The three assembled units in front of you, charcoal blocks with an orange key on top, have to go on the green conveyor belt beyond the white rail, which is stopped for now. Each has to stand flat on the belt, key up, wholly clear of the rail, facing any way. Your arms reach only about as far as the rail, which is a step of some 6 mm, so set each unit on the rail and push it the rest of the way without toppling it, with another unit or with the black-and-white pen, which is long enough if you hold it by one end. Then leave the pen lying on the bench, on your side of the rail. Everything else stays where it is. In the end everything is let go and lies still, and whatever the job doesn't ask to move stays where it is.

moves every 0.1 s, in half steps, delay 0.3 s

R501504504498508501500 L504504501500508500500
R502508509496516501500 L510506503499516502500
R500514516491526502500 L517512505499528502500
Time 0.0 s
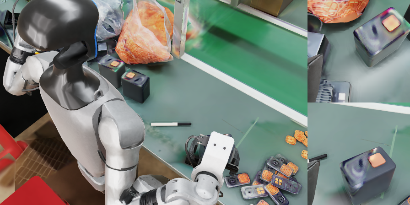C551 R538656344534530589593504463084e482660303 L440658439576557530539497408084e396657396

R500520521489532501500 L522512504501536504500
R499522525489538503500 L526516505501542504500e487468523
R499522525488540505500 L526516505503546505500e486460527
R497522526488540505500 L528516504501548502500
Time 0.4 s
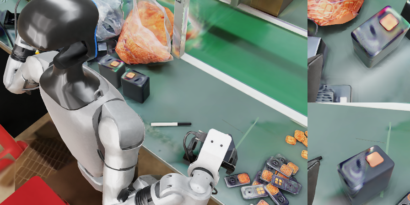C551 R538658346543532584588505453084e480660303 L442660440578558523530497405084e396656398

R491524533490536507500 L529516506502546501500
R490518543500536508500 L527516506502546501500
R492516543506542510500 L524518505501546502500e512466545
R493520533507546512500 L522520504501544504500e516462546
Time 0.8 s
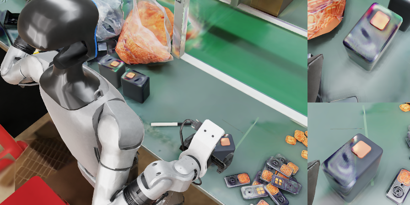C551 R539663348564543563571497430084e479653299 L447664442579561499501498400084e396650404

R491526524504548516500 L524518503501546502500
R494526515502548515500e601518547 L526512505502542499500
R488532511495544517500 L520516504501542502500
R489532503494536515500 L513514504501534502500
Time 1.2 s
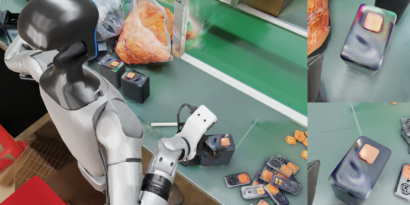C551 R539665355575544549556497417084e492639290 L451667443575564481477498403084e399645411

R489528503490524512500 L510512503499526502500
R493520494490514507500 L505508497498514499500
R497506497495506503500 L502496501501506498500
L502492501
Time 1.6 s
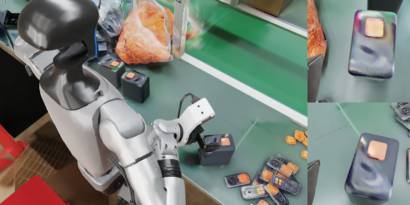C551 R538669358581551528532501405084e505646300 L455670444567565464454499411084e405642419

L503488505
L505486505
L503486505
L503488505
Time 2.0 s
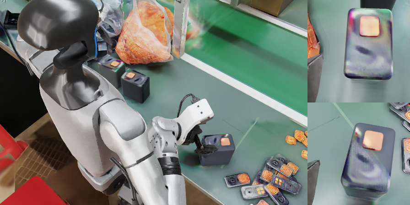C551 R538671358581553525530499405084e506649302 L455672443565565461451497413084e406640420

L503490505
L503494503
hold
hold
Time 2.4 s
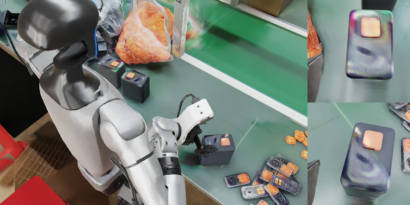C551 R538671358581553525530499405084e506649302 L455671443566564462451498413084e406640420

hold
R500506500500508500500 L496516499501502502500
R498514499500516500500 L492530500
R501544496499526502500 L495558496501504504500
R507568491495532503500 L498580491501504504500
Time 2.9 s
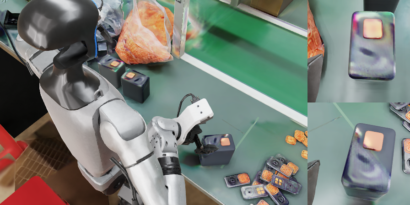C551 R537670358582552524529500404084e505651303 L455670444567564462451499413084e406641420

R515572492496524501500e450548523 L505576491501504504500e514520502
R518566495494512498500e455532512 L507564491e512510503
R516546494 L504544493
R516530496 L503534490
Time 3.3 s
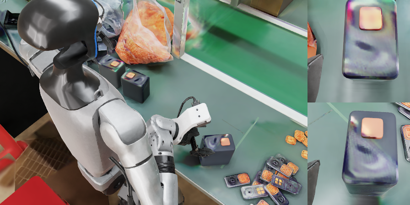C551 R537678358583554513515501401084e502657307 L455679443565565461449499414084e408644420

R507516496 L502518494
R503508497 L502512494
R501504498500500500460 L501508496499502502460
R501504498500500500460e490504499 L501508496499502502460
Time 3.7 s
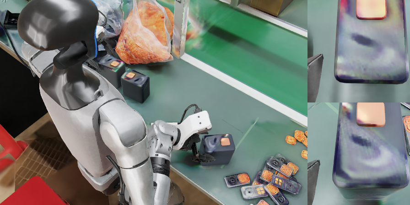C551 R540685358584553509512499401084e497661308 L456685442565566461449499414084e409645420

R501504498499500502471 L500508494499502502471
R501502498499500502487 L500508494498500501487
R498502499499498502487 L501508496498500501487
R498504499499500502487 L501506496498500501486
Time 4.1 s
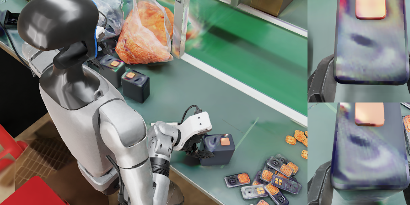C551 R540686357584553509511499401055e496661309 L456686442565566461449500414056e409646420

L499508496
L499508496
L499506496
L499506496
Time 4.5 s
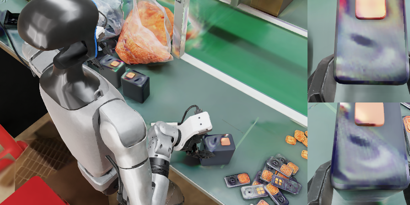C551 R540686357584553510512499401055e495661309 L456686442564566461448500414056e409645420

L501506496
L501506496
L499506496
L501506496
L501484496
L499460498
L499410498
L501364502
Re483506501 L506344500
Re481508503 L509344496498500493490
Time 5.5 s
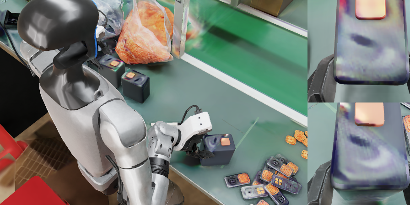C551 R540686357584553509512499401055e495662309 L455683442563567461449498414056e408643420

L532382490498490493490e495428496
L550420485498482493490
R500480500 L578466472496470493490
R500460500 L598484469496462493490
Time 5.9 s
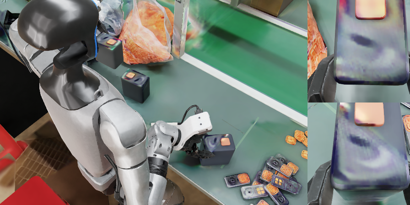C551 R540686357584553509511500401055e494663309 L456659443564567463450499413056e405630421

R518450547501482498490e530508533 L624496464498452493490
R538446594506468493490e552512560 L643500464500444492490
R551464627504456493490 L644520460497440497490
R557482630502454494490 L636532468498436501490
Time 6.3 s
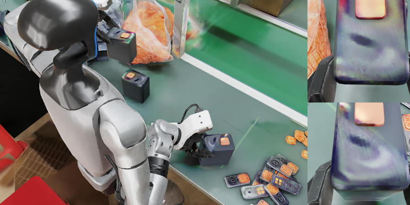C551 R540684358583555509513497401055e495663311 L470653439572564475468499405056e406626421

R559492637501452496490 L632544488499434502490
R559494637501452496490 L630558497499434502490
R558494639501450496490 L627562530504426501490
R563490636504452493490 L627566544505424497490e634556444
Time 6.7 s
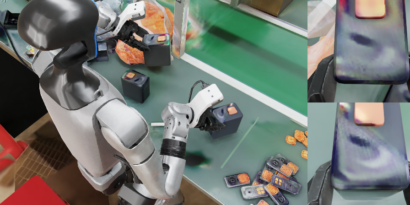C551 R549678380579552533539499408055e506663323 L498656432580559502503499400056e422639427

R563492622504458493490e538454586 L621564549507428496490e627536434
R563490609504464493490 L611558563512428495490
R555492586506472493490 L590534563514446494490
R560492561507482490490 L572518562515462492490
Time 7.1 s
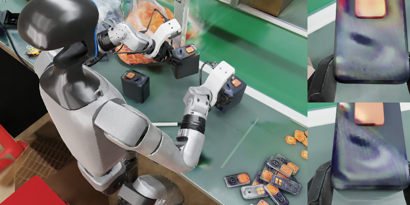C551 R558679405565552556565500424055e517656337 L522670432572562531542497409056e447651422

R543506533507490491490 L543514547512480493490
R528512518507496491490 L524522532510490494490
R515500513507498491490 L516512511510498494490
R511492513507498491490 L517496505510502493490
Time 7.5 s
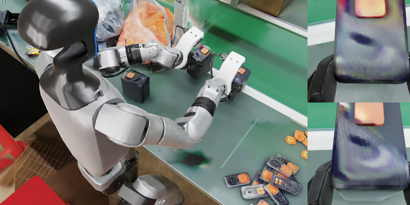C551 R566683419554552566577501436055e519650350 L537681442558560555569500427056e464650411

R506494510504498493490 L519486499508504492490
R504496509 L517490499508506494490
R502500509 L514492496505506495490
R500502506 L512496495505506497490
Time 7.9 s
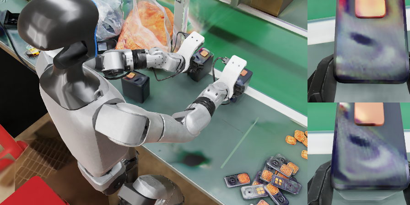C551 R568685419555548568577501436055e518649353 L537686444557559558571500430056e467650409

R501502504498498499529 L510494493504506499529
R499500504498498499529 L510494493504506499529
R500490506501498498521 L510490493504506499521
R503476511504498495500 L512486493505506497500
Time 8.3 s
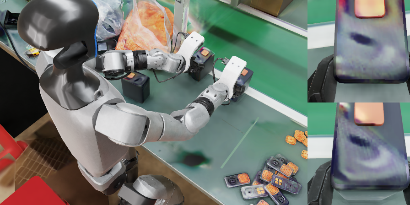C551 R568687420555548568577501437063e518649355 L537686444558557558571500430063e467649408

R503476513504498495500 L512484493505506497500
R505478512504498495500 L514484494505506497500
R507484506 L512486493505504497500
R503490503 L506490500
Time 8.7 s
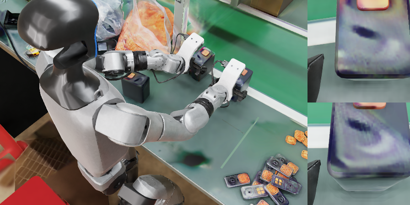C551 R567688419555549568578501437083e517649355 L537687444557558558571500430083e467650408

L504492499
L504494501
L502494501
hold
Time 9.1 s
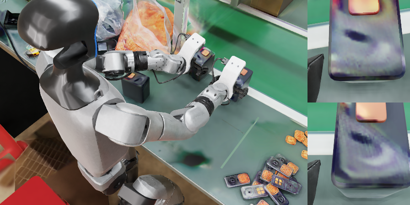C551 R568686420555547569578500437083e518649355 L538686443559556558570501428083e468649408

hold
L498504499
L498504499
L498504499
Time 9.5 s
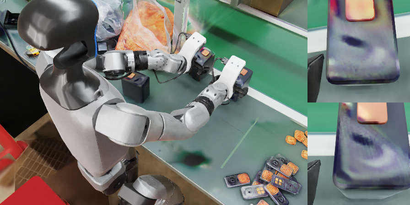C551 R568686420555547569578500437083e518649354 L539685443560555558569501428083e468649408

L498504499
L498504501
hold
R494486490 L490486491
R486472482 L480470482
R472446473 L474442468
R463434471 L468426458
R437444457502504507495 L441432452497522497500
R419458448500512508495 L414442451497540497500
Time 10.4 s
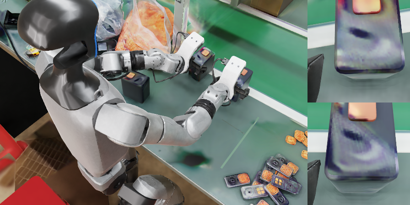C551 R567683416557548567577497437083e519651348 L535682441558556559570503429083e462653410

R395488437497520512487 L390458446499560498500
R389504431495526511489 L387464437497574495500
R385516428494530513484 L383472442495578496500e353486535
R385518428492532512489e405564484 L384472448495578496500e351462520
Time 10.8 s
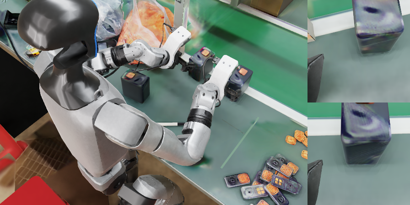C551 R557677408559551563574498433077e518655338 L523674436564557551560503420083e450656416

R403516433493528510488e404554487 L391474459495578496500
R417514441493524509492 L393472480501574496500
R450508455495518503493 L406470488500574492500
R456510473497510503500 L412466496503574490500
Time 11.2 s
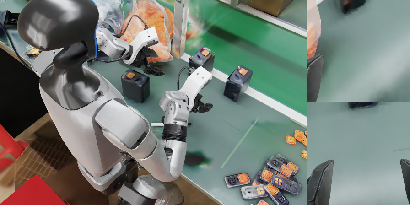C551 R536681396564559549562500421058e506665332 L501673428579560515519500402083e425653422

R475506487 L424468505505566491500
R485504496e470508504 L430474511506556493500
R492504500e471506508 L449482511504538495500
R494506498 L461488512505524497500
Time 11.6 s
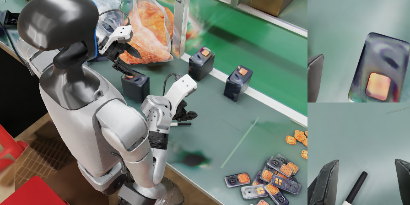C551 R527683388568561541553497415050e495669331 L481670424577559473470496405083e406641420

R497506495 L480490511503512497500
R492506498 L490492512
R492504500 L495492511
R496502501 L498492508
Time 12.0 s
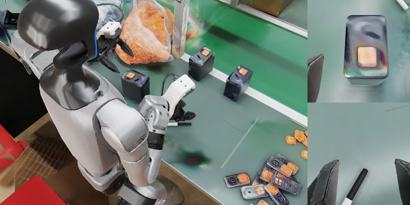C551 R526682388568561540553497415050e492670332 L475669425571558460452498412083e404638419

L497492510
L497494510
L498494508
L499496504
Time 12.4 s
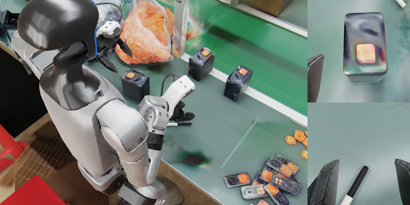C551 R526683388567562540553498415050e491670331 L474668425571557459450498413083e404638419

hold
hold
hold
hold
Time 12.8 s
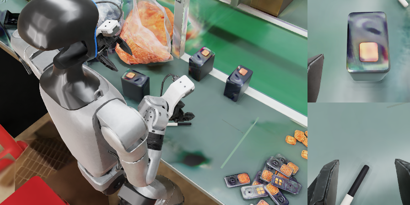C551 R525683388567562540553498415050e491670331 L474668426571557460451499413083e404637419

R499520504 L502518499503500505500
R496542505 L505534497506502510500
R495574509 L510566493507504512500
R497592510 L515584490507504512500
R498580506 L515582490504502507500
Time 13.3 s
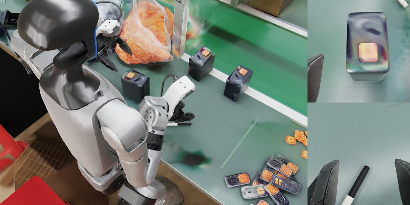C551 R525686388567562541552499415050e490670330 L474669426570558460451499413083e405639419

R499562502 L513572491505502505500
R502538501 L508550494
R502526501 L505534495
R500514500 L505516497
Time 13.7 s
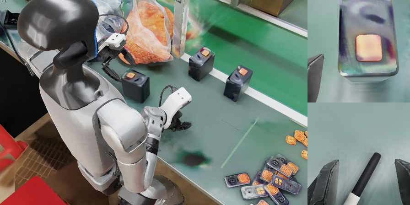C551 R525699389567563540552499415050e489670328 L476682424567562460450498413083e408645419

R501506498 L505508495
R501502498500498500460 L505502497501502498460
R499502498500498500460 L505502497501502498460
R498502499500498500464 L503502497501502498472
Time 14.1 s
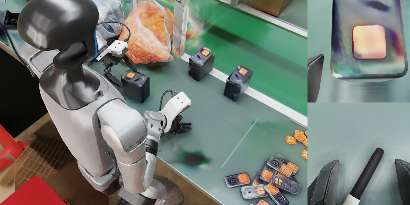C551 R525702389567562540552499415050e488670327 L477686424566564460450498413083e409647419

R499502498498498499483 L504502495500502500487
R499504496498500499492 L504500495500502500487
R499504496498500501492 L501500496500502500487
R499504498498500501492 L501500496
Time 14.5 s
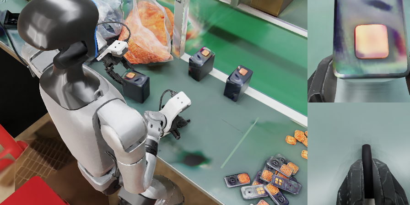C551 R525702390567562542553500415009e488670327 L477686424567563461450499413056e409647419

R499504498
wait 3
R510486503498496499492 L501480498
R521470508500494500492 L502458499
R570470530502482501492 L531450502499474498490
R612472559506470500492 L562452507500450494490
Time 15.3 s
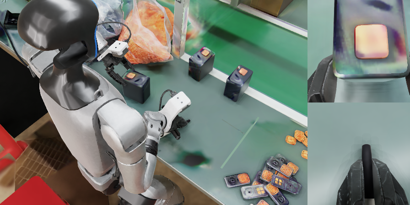C551 R525702390566562542554499416009e490670328 L477686424566564461449499414056e409647419

R635486567506464502492 L581472508499434496490
R636498557503466505492 L585484507497430495490
R602504550505474505492 L582494511501428498490
R578512539505484504492 L578498512501426498490e598590469
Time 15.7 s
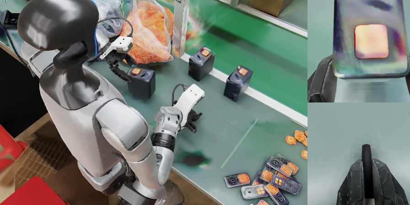C551 R538698395561562549565496424009e500667331 L484680423573563473465499406056e410647419

R547514524506494502492 L573500512502426501490e619590448
R531510515505498497492 L571498520504426501490
R513500514505498497492 L571496522508428502490
R506500508 L572500518506428502490
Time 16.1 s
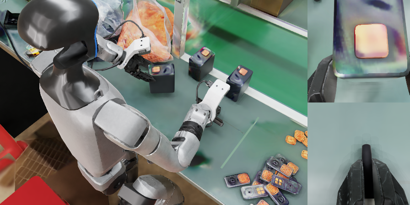C551 R555702403550565558576499435009e513660338 L503679423580559509514496401056e427661414

R503500505502500501536 L565504520508434502490
R501498504502500501536 L561502519510444501490
R498480501502498501527 L555500532511462499490
R494466500501498502508 L557494535509480496490
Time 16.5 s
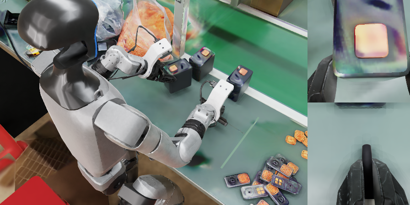C551 R557702404551563559576499435017e514659340 L516680425569560541554497416056e447669402

R479440479504498499500 L557492541509492496490
R468418466511500497500 L559490540508498494490
R452404449517498490500e472516415 L559490542506500493490
R439406443521494491500e459514411 L558488544506500493490
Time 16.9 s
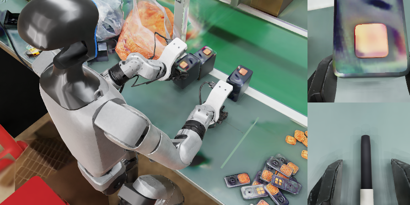C551 R555702401550566557577498436043e513659337 L523681431559559556568501427056e456666399

R449412446520496487500 L553490542508498494490
R463416456520496487500 L547492540508498494490
R475432476517498490500 L536500527508500494490
R488450484515498492500 L530506519508502494490
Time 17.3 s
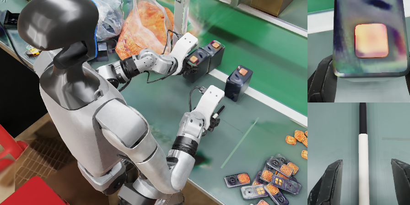C551 R544692387550563560577499437043e507662322 L533681439559557557570501428056e463659403

R499464498512500493500 L520504510507504496490
R505474504510500494500 L515496504507504496490
R510476509507502496500 L515490500508504494490
R510480507507502496500 L515490498507504496490
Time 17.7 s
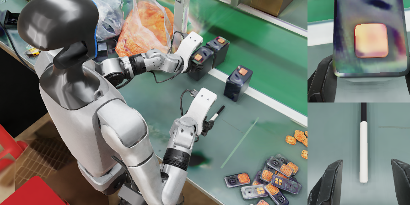C551 R539686382551559563578499438043e504661314 L536685443558557558571500429056e466655404

R510480507507502496500 L513494497507504498490
R510480509507500496500 L512496495506504500490
R507486506507500498500 L510496494506504500529
R505490504 L506496493506504502529
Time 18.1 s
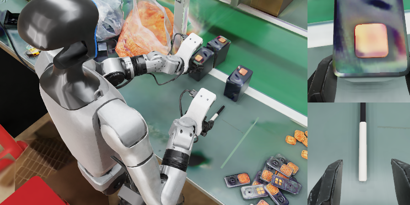C551 R539685382551558563578499438043e503661313 L537686444559555559571499429056e467654404

R504494501 L507490496506504500521
L509486496507506498500
L509486496506506500500
L509486496506504500500
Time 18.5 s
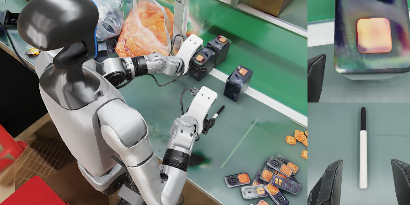C551 R540683383552555565578500438043e504661314 L537687444559555559571499430081e467653404

L506490500
L504490499
L504494499
L502496499
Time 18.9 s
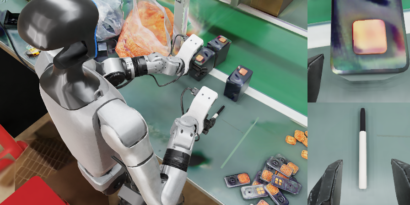C551 R540683383552555565578500438043e504661313 L538687443560554559570500428083e467653404

hold
hold
R500520500498502499493 L492486492
R498542499498502499493 L484470483
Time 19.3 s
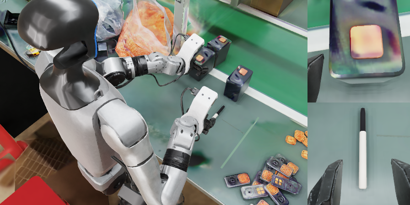C551 R540683383552555565578500438043e503661313 L538686443561553559569501428083e467654404

R498576501498504499487 L471450471
R496596501499504502490 L465434463
R497586503500502500495 L438434468499510498500
R498566501 L413444477498518499500
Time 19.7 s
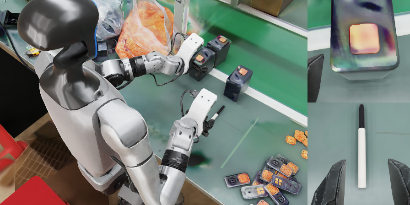C551 R540689383553556564577500436033e502662314 L536682441560553560570502428083e464657404

R496542501 L383458486499528498500
R495530503 L370468490499536498500
R495518503 L360472494499540498500
R493510502 L366474489497542497500
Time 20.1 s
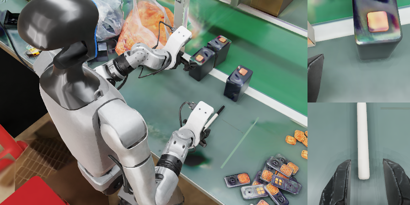C551 R540700383554555564576500435028e498664315 L522672438564553555564502423083e453663406

R495504505500498500472 L380480491496536499500
R493502504500498500472 L395480495497530497500
R493504504499498502485 L429486493495522496500e392466515
R495504505499498502490 L451486497497514495500e412464509
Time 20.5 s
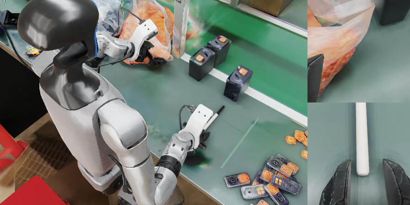C551 R540702383554555563576500435022e498664315 L500669438573553542549502413083e436666411

R495504503499498502490 L480488496495508495500
R496504501499498502491 L492492500495502495500
R498502501 L495498505
L492500508
